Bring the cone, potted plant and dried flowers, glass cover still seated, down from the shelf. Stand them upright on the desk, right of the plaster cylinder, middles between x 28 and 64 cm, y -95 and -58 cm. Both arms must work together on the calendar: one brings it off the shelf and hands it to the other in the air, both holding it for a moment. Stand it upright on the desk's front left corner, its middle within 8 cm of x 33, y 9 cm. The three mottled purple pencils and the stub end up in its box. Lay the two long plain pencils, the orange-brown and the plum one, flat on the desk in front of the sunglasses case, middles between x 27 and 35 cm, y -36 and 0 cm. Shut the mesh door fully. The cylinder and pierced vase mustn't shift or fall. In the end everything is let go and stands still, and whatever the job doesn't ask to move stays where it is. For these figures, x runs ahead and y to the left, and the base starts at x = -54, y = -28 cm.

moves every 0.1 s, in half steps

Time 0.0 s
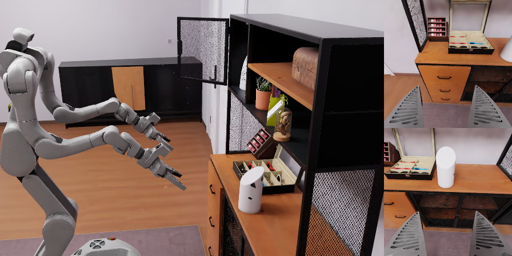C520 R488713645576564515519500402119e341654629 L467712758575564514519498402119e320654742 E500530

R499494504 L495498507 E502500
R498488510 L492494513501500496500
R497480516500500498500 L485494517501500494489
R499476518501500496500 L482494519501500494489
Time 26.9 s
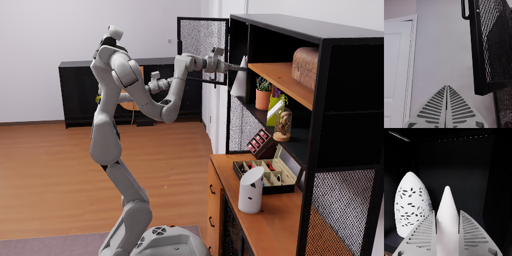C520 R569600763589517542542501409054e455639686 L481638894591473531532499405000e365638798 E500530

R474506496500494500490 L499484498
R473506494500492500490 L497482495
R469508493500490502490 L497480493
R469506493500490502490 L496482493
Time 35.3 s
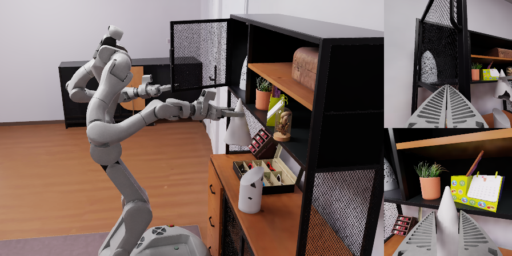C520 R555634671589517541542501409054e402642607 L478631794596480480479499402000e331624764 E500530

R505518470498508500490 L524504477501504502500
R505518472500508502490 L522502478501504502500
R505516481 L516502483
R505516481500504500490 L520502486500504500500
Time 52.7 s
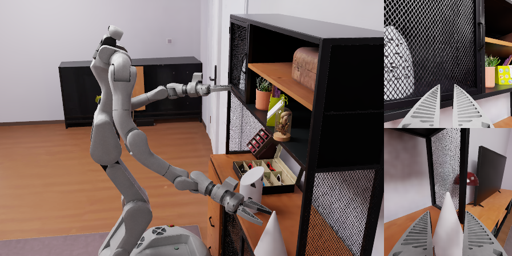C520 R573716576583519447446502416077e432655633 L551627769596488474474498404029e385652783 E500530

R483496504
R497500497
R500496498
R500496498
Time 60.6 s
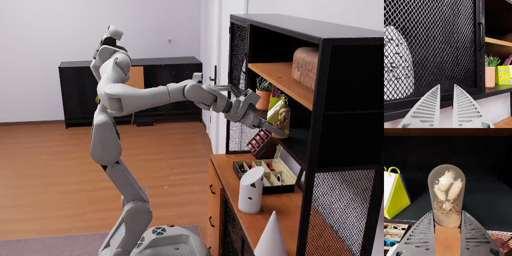C520 R586633604586546521523501403062e430603579 L551627769596488474474498404029e385652783 E500530

hold
R493500496
R487500495
R479500493
R473504493
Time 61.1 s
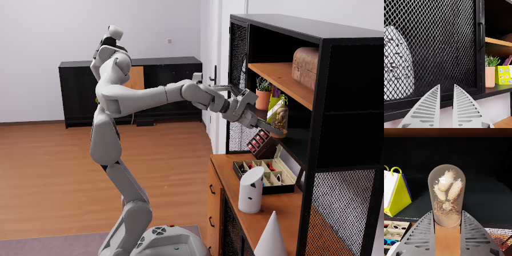C520 R583632603586546521523501403062e428604579 L551627769596488474474498404029e385652783 E500530

R469506493
R469508491
R469508491
R473506492e481518504
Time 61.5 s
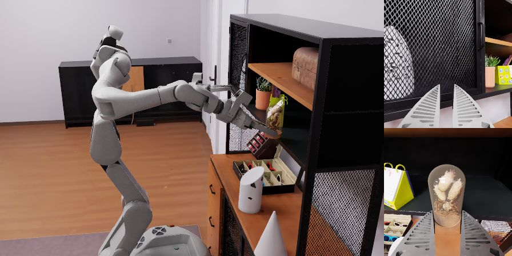C520 R578632602586546521523501403062e423606579 L551627769596488474474498404029e385652783 E500530

R481516495502502500490e484520506
R490522500502504500490
R492528500500506500490
R494526501
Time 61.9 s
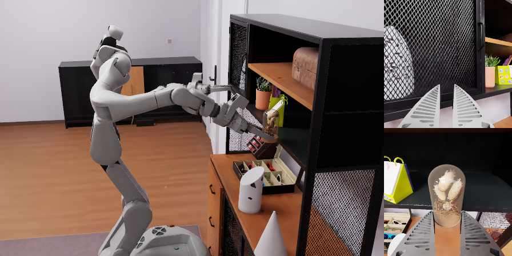C520 R575637602587546519521501402062e419610580 L551627769596488474474498404029e385652783 E500530

R491528502500506500490
R490528498500506500490
R489530504502504500490
R490530500502506500490
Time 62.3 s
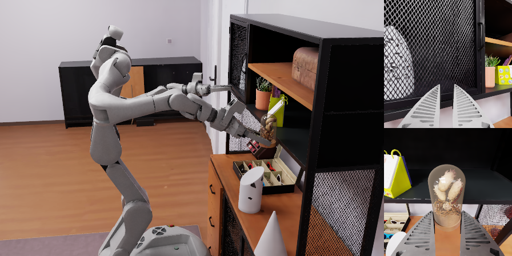C520 R573642602587546516517501402062e416612581 L551627769596488474474498404029e385652783 E500530

R494530501500506500490
R498530501500506500490
R500530502500506500490
R500528502500506498490e493520511
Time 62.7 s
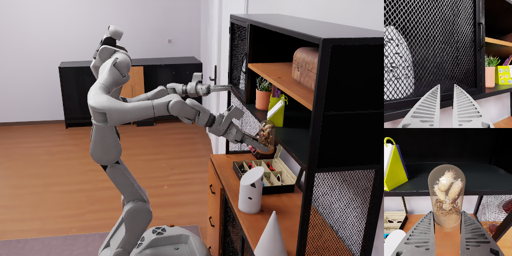C520 R572649602587547512513501401062e414614582 L551627769596488474474498404029e385652783 E500530

R501526502500506498490e495522511
R503522503500506498490
R503522503500506498490
R501516502
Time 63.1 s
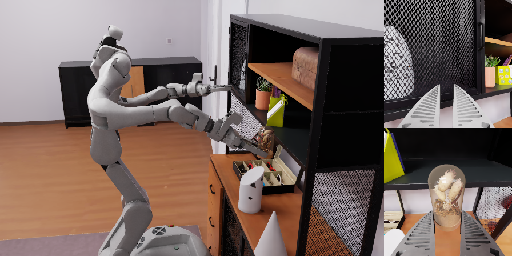C520 R572655602588547509510501400062e413617584 L551627769596488474474498404029e385652783 E500530

R501516502500504498490
R501522502500506498490
R501526502
R503524503500506500490
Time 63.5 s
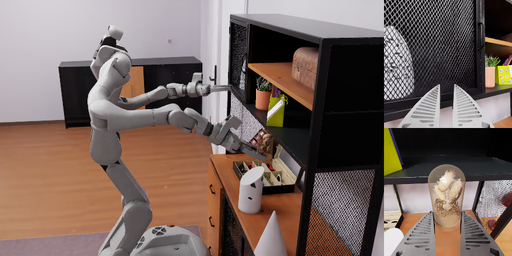C520 R571660603588546506507501400062e412619585 L551627769596488474474498404029e385652783 E500530

R502526500500508500490
R501524502500506498490
R503524505500504498490
R502518500
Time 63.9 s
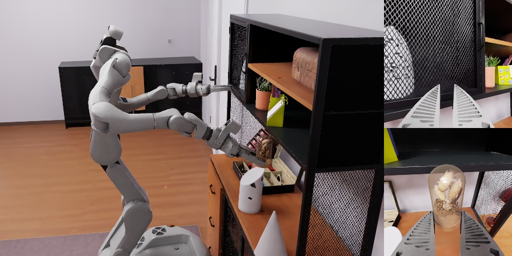C520 R571665604589546504503501400062e412621586 L551627769596488474474498404029e385652783 E500530

R503518497500506500490
R503524497500508500490e501522513
R502526500500506498490e501524515
R502524500500506498490
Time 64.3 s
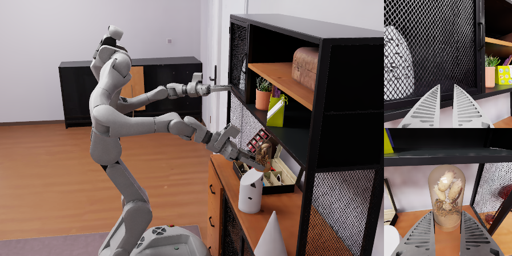C520 R571671604589546500500501400062e412624588 L551627769596488474474498404029e385652783 E500530

R502526499500508498490
R503526497500508500490
R503526497500506500490
R503518497
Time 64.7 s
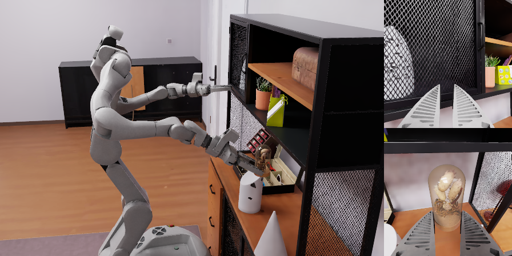C520 R570676605588547497496501400062e412627590 L551627769596488474474498404029e385652783 E500530

R503520497500506498490
R502524499500508498490
R502526499500508498490
R503524497500506498490
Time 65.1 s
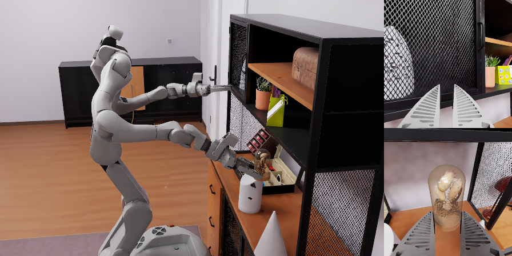C520 R570682605588546494492501400062e412629592 L551627769596488474474498404029e385652783 E500530

R503526497500506500490
R501528496500506500490
R502526499500506498490e501524521
R503520497500506498490e502522519
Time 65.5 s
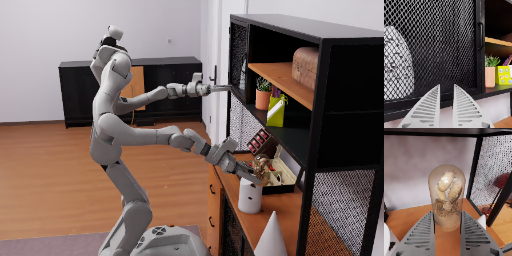C520 R570687606588546491489501401062e413633594 L551627769596488474474498404029e385652783 E500530

R503520497502506500490
R503524497500506500490
R500528498500508500490
R502528499500508498490
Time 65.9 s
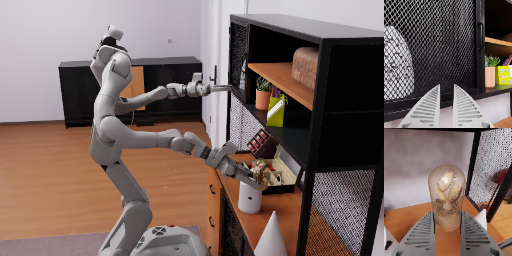C520 R569693606588547487485501401062e413636597 L551627769596488474474498404029e385652783 E500530

R503526497500506498490
R503528497500506500490
R503528497500506500490
R503518497
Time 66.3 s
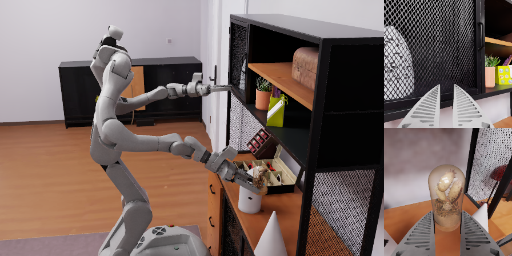C520 R569698606587547485482501402062e414639601 L551627769596488474474498404029e385652783 E500530

R501518494500506498490
R501526494500506500490e503520523
R501532494500506500490
R501532494500506500490
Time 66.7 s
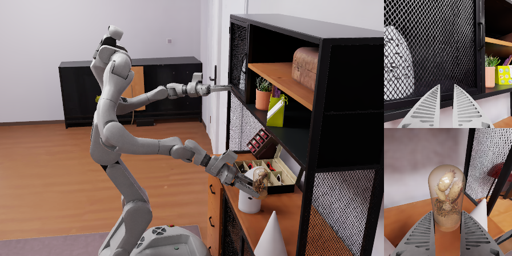C520 R569703605587546481478501402062e414642604 L551627769596488474474498404029e385652783 E500530

R503532497
R504528493500506500490
R503528495500506500490
R503520495
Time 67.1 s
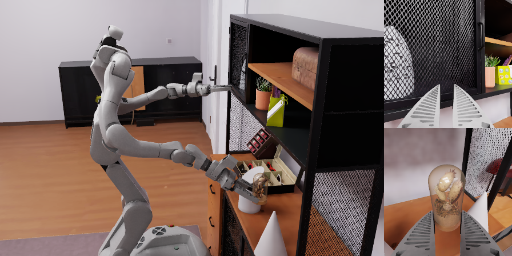C520 R570709604586547479475501403062e415645608 L551627769596488474474498404029e385652783 E500530

R503522495500504498490
R501526494500506498490
R501530494502506500490
R504528493
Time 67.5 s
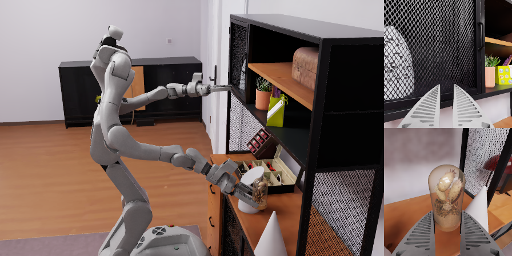C520 R570714603585546476472501404062e416647611 L551627769596488474474498404029e385652783 E500530

R503528495500504500490
R503530497500506500490
R503530495500506498490
R503522495
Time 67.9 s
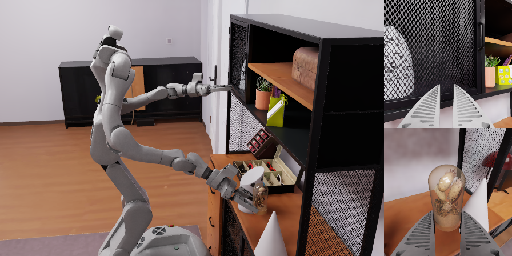C520 R570720602585546473469501405062e418649615 L551627769596488474474498404029e385652783 E500530

R501522496500504500490
R503526497500504500490
R501530494500506500490
R503530495
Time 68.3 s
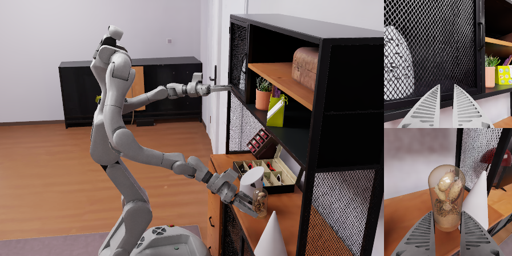C520 R570725601584546471467501406062e420651619 L551627769596488474474498404029e385652783 E500530

R503528495500506500490
R503528495
R503528497500506500490
R503522497e510510527
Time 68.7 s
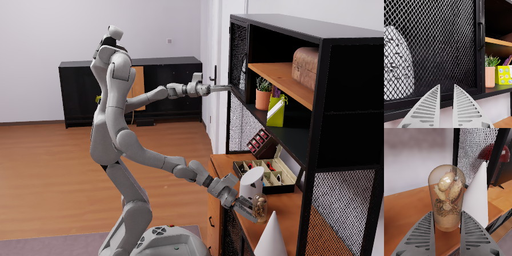C520 R570731600583546468463501407062e422653623 L551627769596488474474498404029e385652783 E500530

R502522499
R501528496500504498490
R503530497
R504530501502504500490
